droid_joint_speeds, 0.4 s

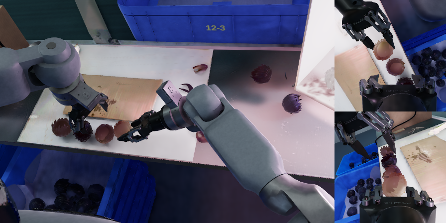R joints -36 78 -18 74 20 -35 -48, 455 177 53, 2 86 -51, 92 -22 -33, 54. L joints -19 -35 74 -107 10 28 74, 454 242 111, 15 10 -98, -86 50 -8, 80. Camera -5 -186 858, 54 25 -81, 15 -97 -20

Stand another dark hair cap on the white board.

[0.00, -0.03, -0.10, -0.08, 0.09, 0.14, 0.06, 0.52, 0.00, 0.00, 0.00, 0.00, 0.00, 0.00, 0.00, 0.20]
